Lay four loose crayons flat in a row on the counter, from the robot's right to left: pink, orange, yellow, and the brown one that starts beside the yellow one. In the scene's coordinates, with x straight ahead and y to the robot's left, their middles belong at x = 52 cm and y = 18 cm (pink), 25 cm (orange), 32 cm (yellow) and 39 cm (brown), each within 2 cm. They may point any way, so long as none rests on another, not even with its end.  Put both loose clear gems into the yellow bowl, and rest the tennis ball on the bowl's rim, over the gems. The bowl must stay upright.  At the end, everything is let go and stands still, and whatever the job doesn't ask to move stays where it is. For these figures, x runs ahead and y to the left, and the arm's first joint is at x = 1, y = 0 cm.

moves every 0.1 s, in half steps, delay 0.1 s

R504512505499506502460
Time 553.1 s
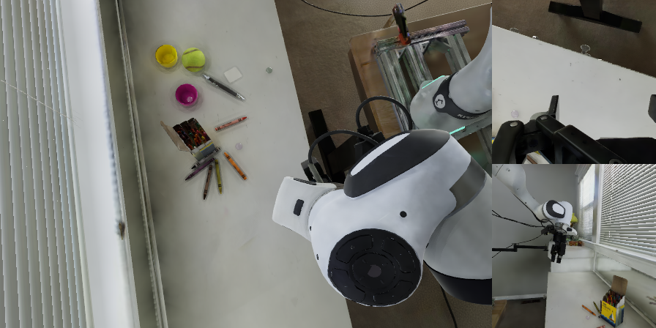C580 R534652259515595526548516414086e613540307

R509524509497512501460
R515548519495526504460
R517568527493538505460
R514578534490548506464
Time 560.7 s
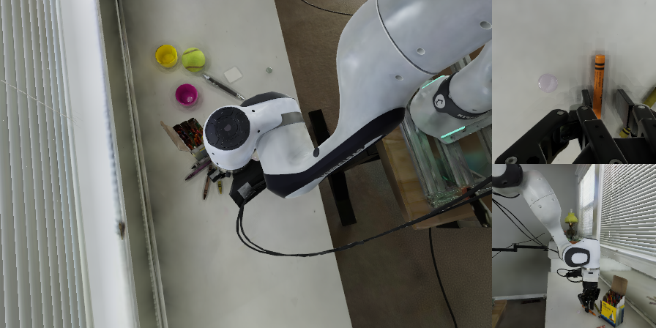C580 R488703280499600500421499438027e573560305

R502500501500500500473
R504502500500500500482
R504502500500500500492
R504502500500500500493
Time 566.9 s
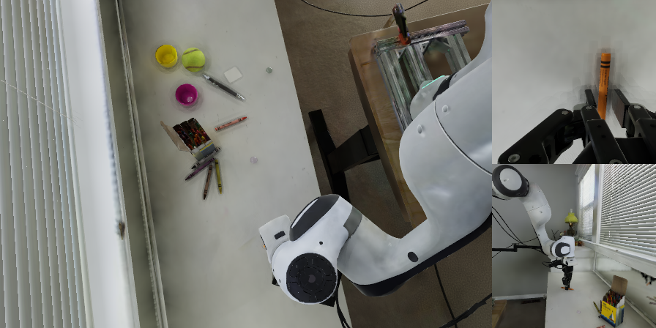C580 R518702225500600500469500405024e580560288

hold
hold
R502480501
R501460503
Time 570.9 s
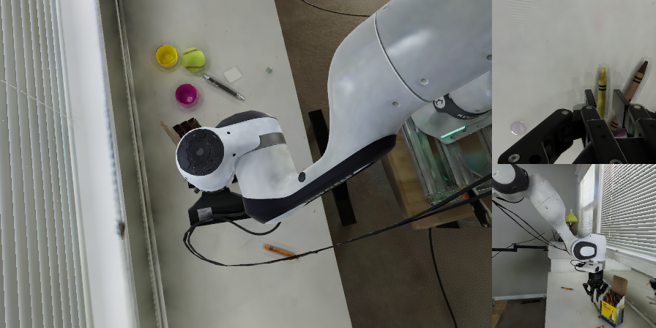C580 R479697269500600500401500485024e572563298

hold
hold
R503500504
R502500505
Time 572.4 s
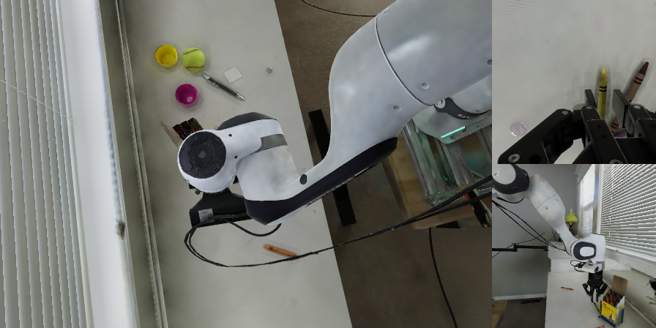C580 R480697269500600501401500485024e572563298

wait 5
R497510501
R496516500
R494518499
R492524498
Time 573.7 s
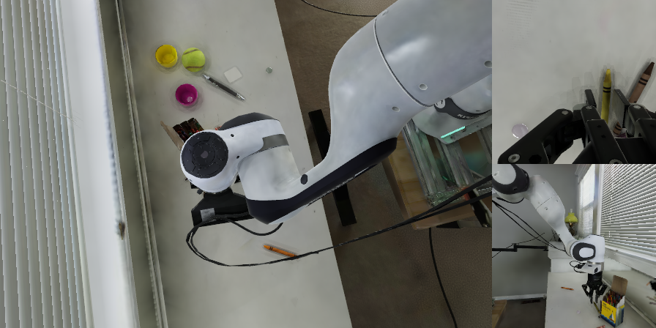C580 R481699269500600501401500485024e572564298

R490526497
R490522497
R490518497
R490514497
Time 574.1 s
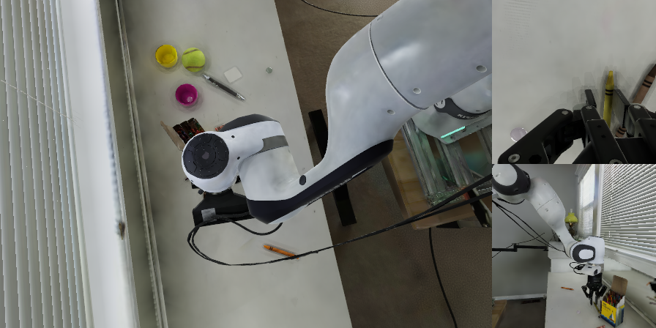C580 R481701269500600501401500485024e571564297

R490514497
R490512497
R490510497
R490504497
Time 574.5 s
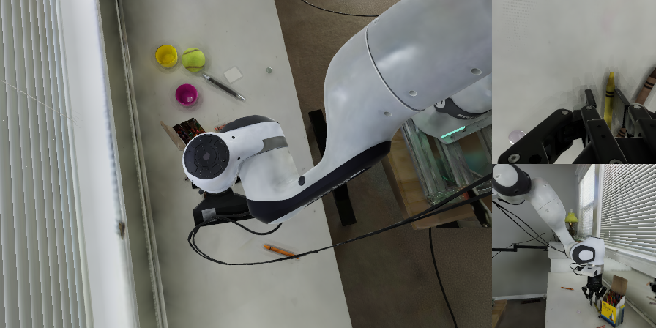C580 R480702269500600501401500485024e570565297

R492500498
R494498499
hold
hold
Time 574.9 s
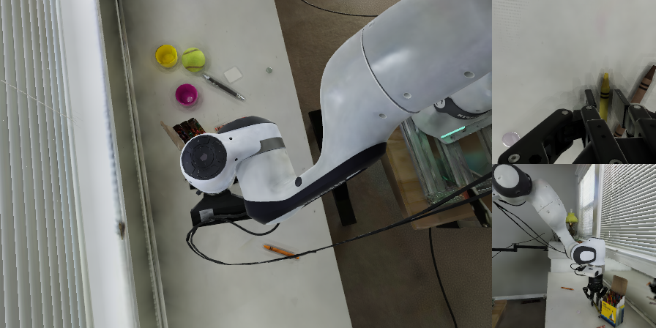C580 R479703269499600501401499485024e570566297

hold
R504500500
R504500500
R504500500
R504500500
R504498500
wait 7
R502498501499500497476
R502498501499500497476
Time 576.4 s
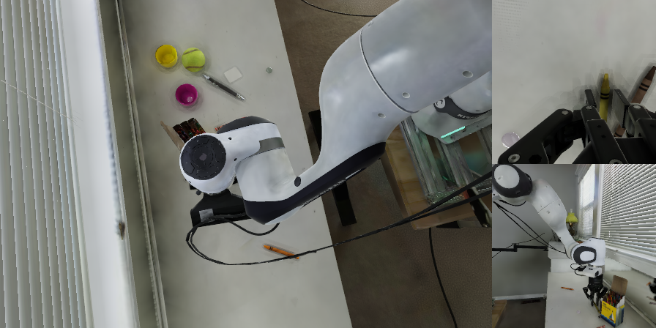C580 R480703269500600500401500485016e570566297

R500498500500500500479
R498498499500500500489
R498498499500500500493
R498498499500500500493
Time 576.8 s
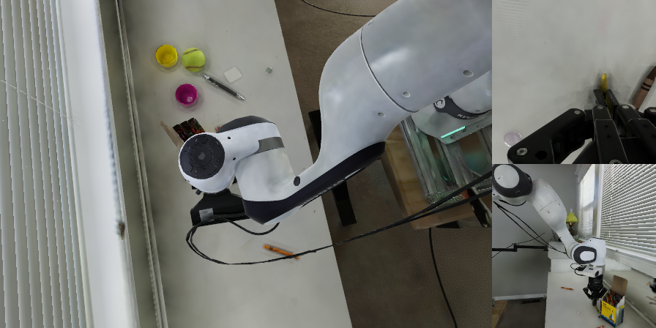C580 R479702269500600500401500485007e570566297

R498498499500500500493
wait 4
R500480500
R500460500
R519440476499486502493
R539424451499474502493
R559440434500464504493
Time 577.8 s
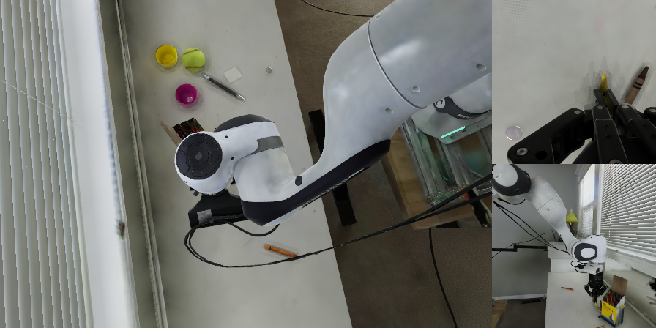C580 R480696266500600499402500480007e572563297

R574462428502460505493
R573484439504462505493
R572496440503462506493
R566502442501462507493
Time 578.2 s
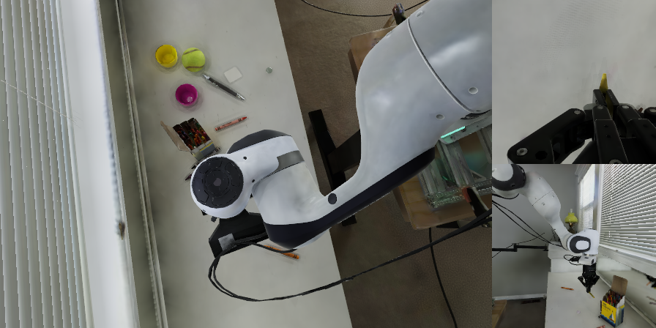C580 R489691254501600498408500462007e577559296

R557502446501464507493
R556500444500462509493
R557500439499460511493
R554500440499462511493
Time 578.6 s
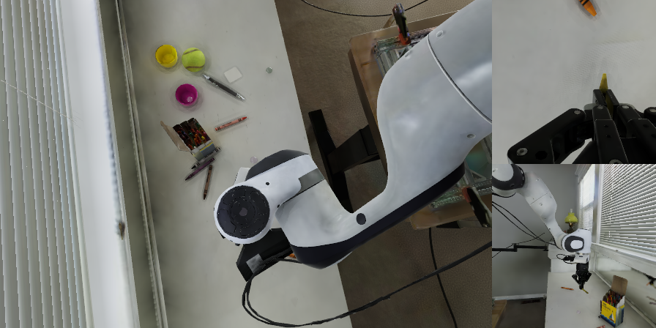C580 R499691242501600497418499443007e580557294

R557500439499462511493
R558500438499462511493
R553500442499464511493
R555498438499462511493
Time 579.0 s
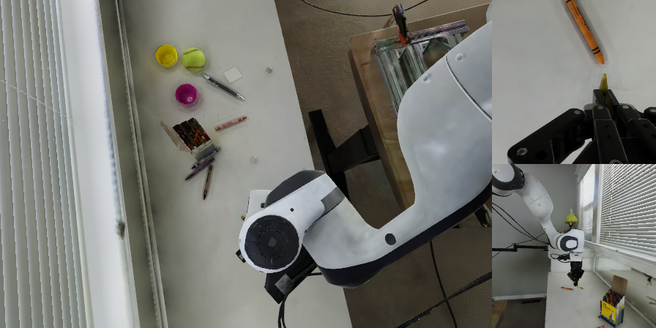C580 R507692231500600496430497429007e583557292

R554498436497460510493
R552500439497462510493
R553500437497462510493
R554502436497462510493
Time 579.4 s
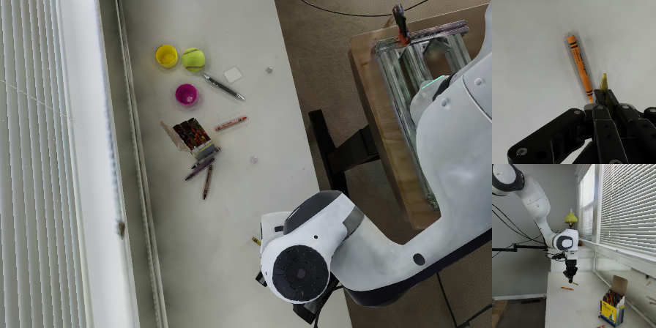C580 R515691221500600495444496417007e584556290

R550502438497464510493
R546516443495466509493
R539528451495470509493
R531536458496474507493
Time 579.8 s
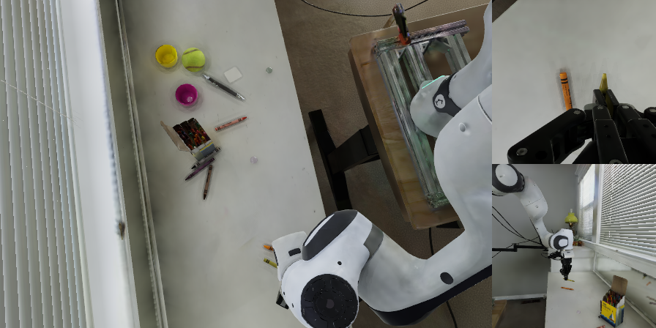C580 R523691212500600493459494409007e585557288

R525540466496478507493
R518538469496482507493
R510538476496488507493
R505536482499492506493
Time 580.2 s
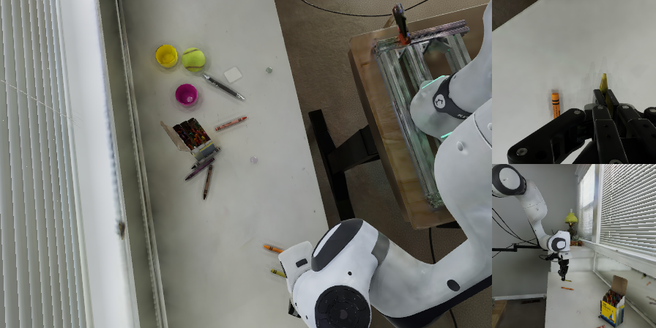C580 R526695209500600493465493406007e585558286

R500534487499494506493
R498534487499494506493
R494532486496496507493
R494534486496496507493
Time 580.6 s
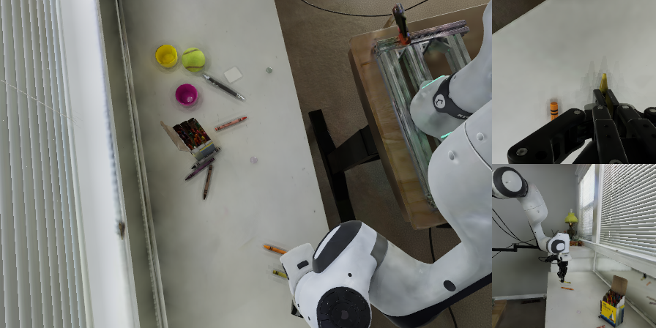C580 R527698209500600493467493406007e583559285

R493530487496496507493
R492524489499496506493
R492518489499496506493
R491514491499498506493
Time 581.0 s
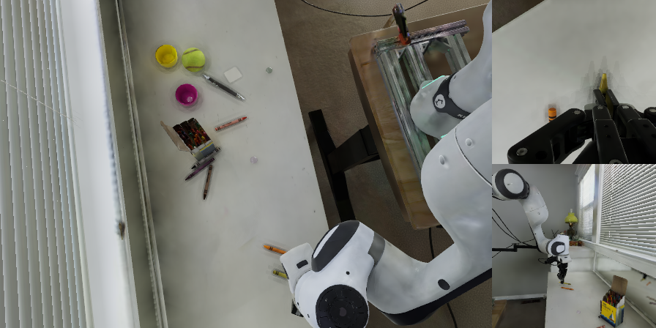C580 R528700208500600493468493406007e582560284

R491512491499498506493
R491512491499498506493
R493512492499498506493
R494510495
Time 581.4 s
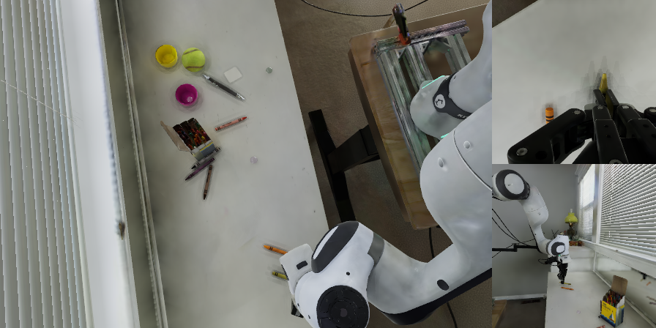C580 R527701207499600492469492405007e582561284

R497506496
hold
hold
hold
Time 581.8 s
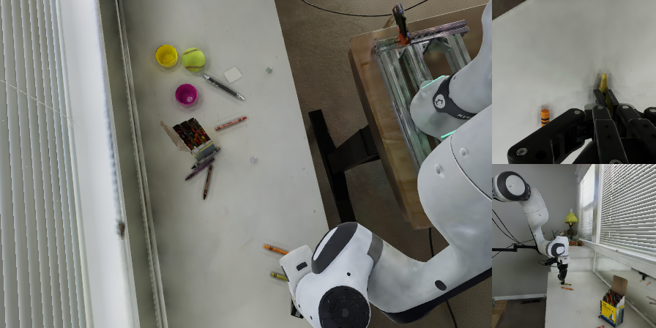C580 R526702207497600492470492405007e582562283

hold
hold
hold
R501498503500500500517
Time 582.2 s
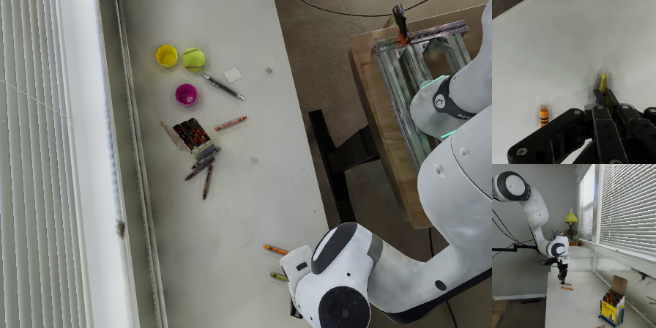C580 R526702207497600492469491405007e582562283

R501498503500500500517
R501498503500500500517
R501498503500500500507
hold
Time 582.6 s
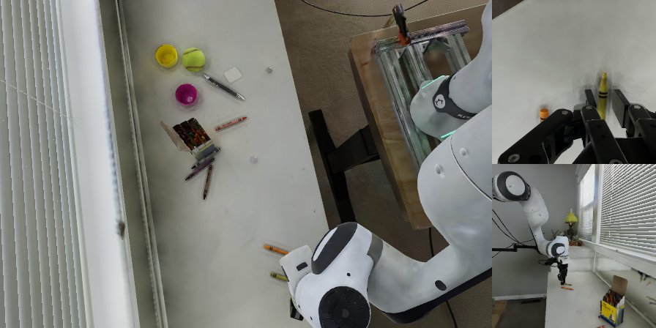C580 R526702207497600492469491405024e582561283

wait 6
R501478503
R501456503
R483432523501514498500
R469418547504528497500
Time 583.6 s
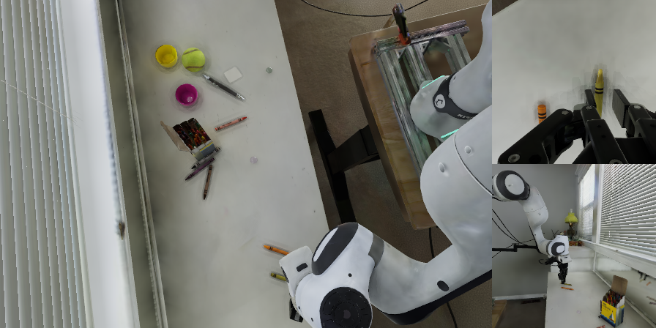C580 R525698206496599491468490406024e583560284

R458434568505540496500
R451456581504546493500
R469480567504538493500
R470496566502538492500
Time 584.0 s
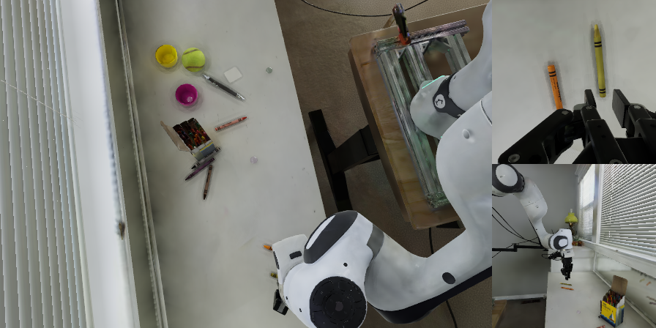C580 R514689217493600493448491415024e586556288

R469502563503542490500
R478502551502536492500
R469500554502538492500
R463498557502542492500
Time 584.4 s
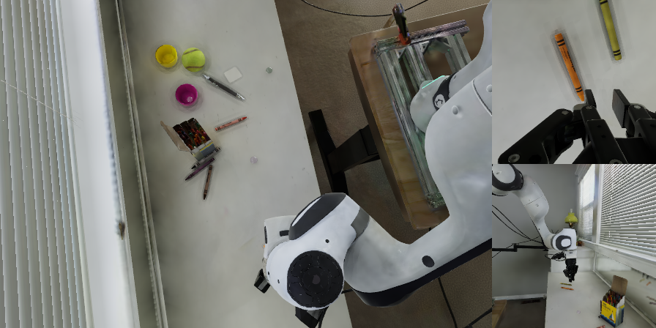C580 R509690224493600495435492425024e585556290

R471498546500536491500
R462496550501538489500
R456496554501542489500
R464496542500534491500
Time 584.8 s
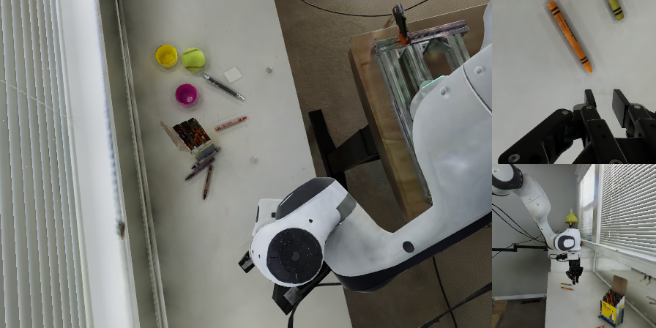C580 R502690233493600497421493439024e584556291

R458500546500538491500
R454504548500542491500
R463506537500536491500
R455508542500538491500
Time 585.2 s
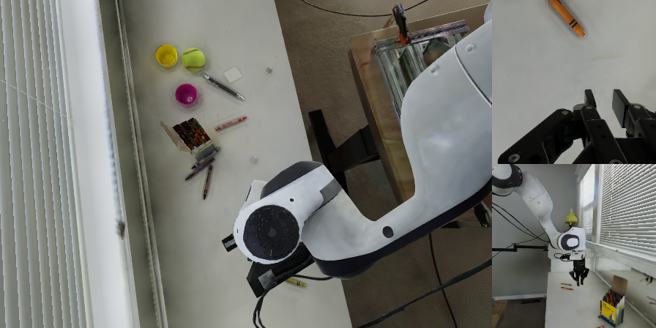C580 R495688242493600499411493456024e583556293

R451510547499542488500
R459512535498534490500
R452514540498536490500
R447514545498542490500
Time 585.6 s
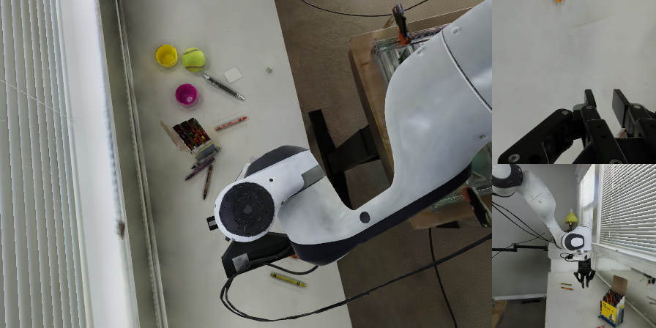C580 R489688250494600500404494473024e581557294

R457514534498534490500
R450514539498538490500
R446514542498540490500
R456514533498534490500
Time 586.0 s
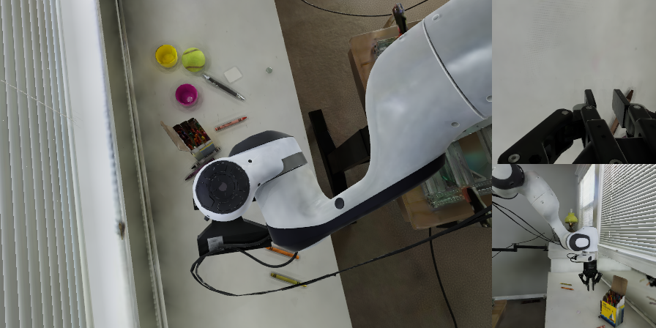C580 R480688260495600501400495494024e578559295

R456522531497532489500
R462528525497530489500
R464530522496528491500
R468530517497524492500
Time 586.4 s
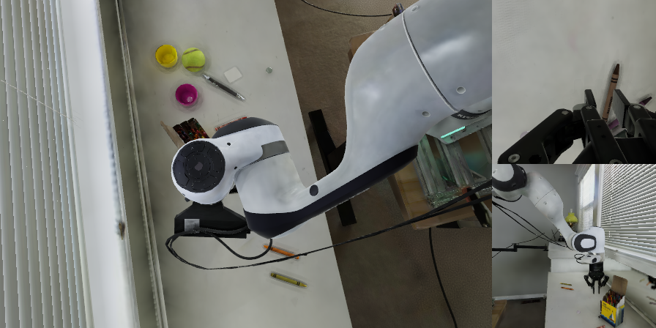C580 R475689265496600501400496508024e575562295

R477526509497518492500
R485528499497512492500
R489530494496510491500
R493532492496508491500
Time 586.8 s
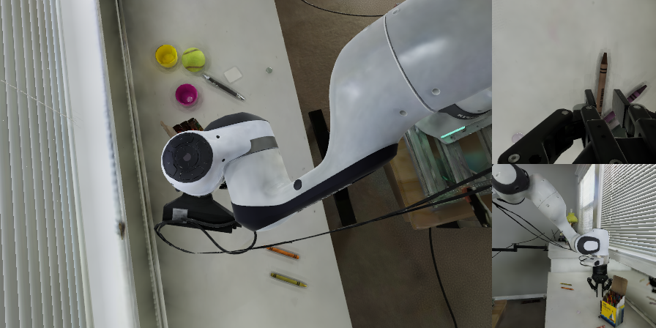C580 R472692268497600502401497515024e572564295

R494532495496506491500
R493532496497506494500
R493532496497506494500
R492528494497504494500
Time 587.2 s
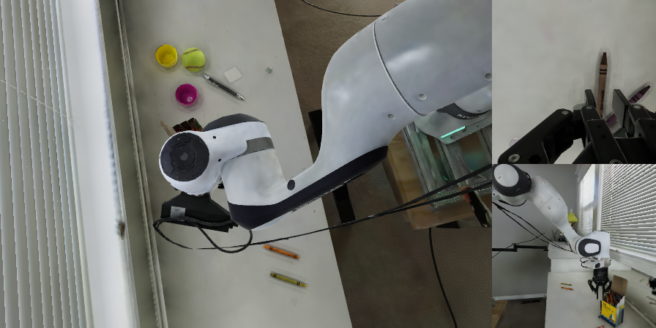C580 R472694269498600502402498518024e571566295

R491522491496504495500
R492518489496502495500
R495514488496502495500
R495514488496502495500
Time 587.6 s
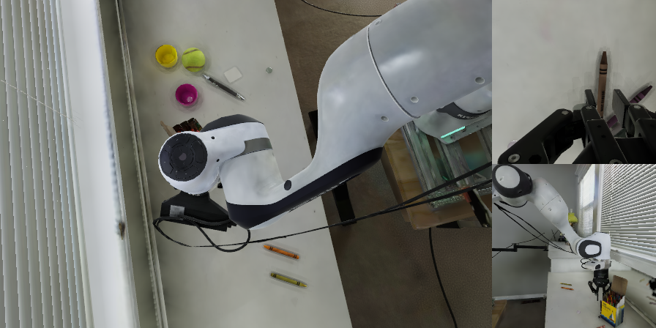C580 R472696269498600502402498518024e570567295

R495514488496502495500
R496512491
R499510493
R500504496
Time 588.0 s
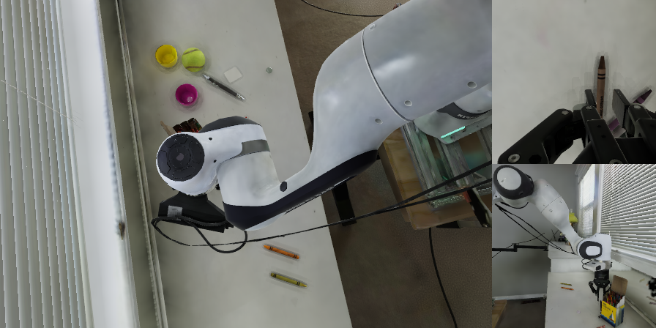C580 R471697268499600501402499520024e569568294

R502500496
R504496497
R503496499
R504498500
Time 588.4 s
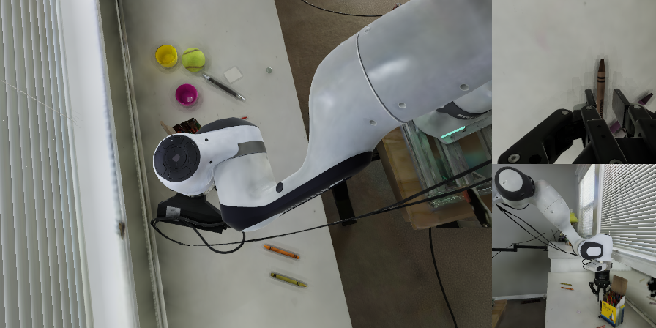C580 R471698268500600500402500519024e568569294

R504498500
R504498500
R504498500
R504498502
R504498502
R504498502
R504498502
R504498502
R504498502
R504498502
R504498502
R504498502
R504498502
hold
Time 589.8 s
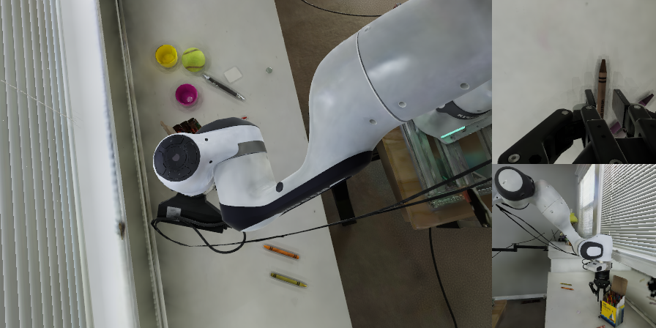C580 R471698268500600500402500519024e568568294

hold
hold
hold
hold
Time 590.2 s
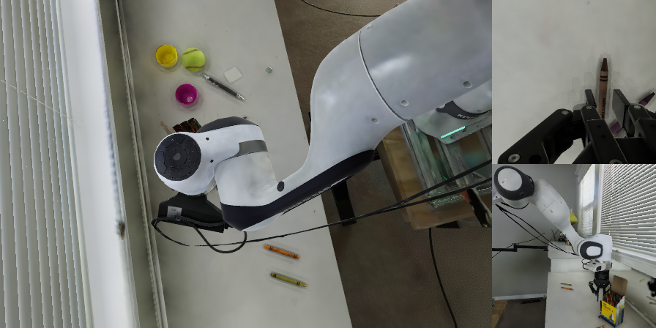C580 R472697268501600500402500519024e568568295

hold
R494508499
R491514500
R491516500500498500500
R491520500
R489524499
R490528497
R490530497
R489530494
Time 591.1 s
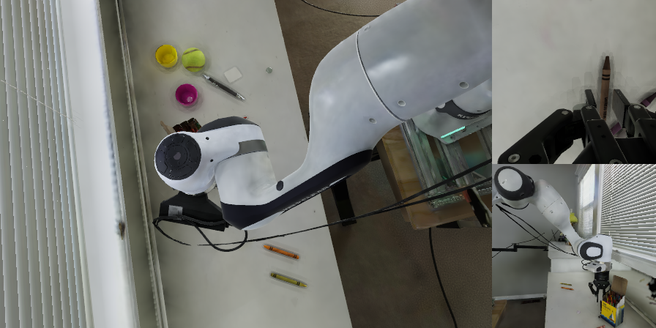C580 R472699269502600501402501518024e568569294

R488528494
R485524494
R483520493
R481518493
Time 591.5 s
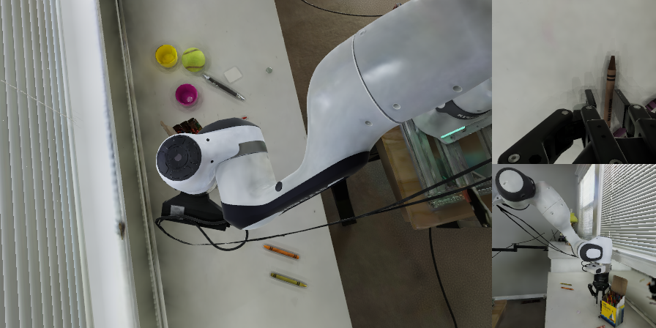C580 R473700269502600501402502518024e568569294

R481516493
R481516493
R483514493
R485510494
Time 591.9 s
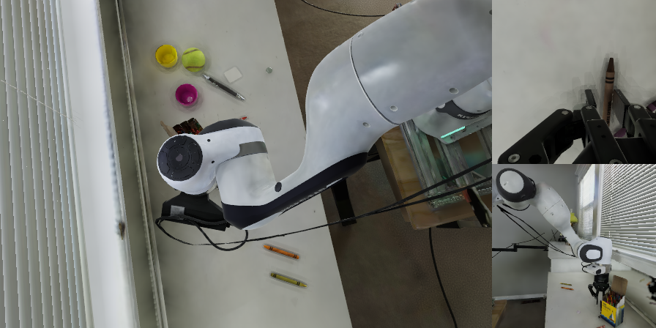C580 R472702268501600500402501518024e567570294

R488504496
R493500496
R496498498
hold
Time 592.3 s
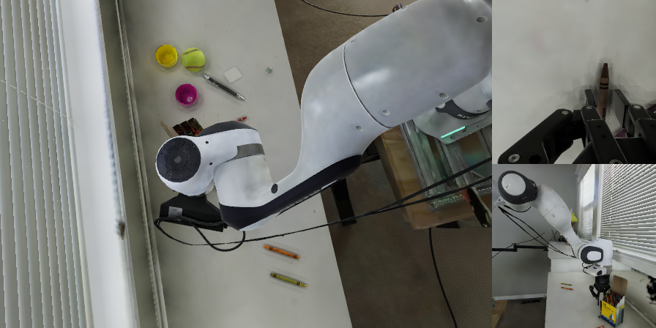C580 R470703268500600500402500518024e566571294

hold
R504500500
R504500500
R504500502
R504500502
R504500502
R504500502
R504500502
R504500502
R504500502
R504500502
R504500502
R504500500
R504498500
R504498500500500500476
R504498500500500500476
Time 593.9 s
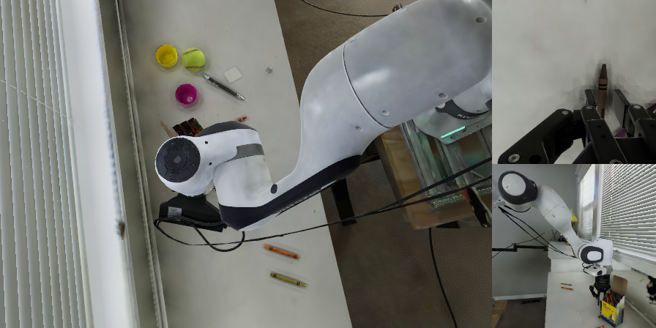C580 R470703268500600500402500518021e566572294

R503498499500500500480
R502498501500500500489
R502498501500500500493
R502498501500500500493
